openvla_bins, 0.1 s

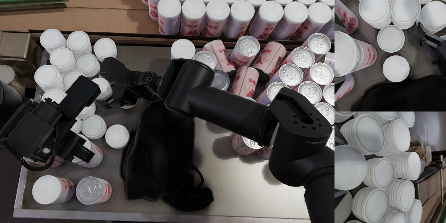R -187 -62 821, -80 1 61, 21 -94 29, 63. L -216 86 662, 1 29 96, 85 51 -16, 63. Camera 794, 0 -29 -96

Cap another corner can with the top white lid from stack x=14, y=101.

128 128 128 128 128 128 141 128 130 133 128 128 128 72
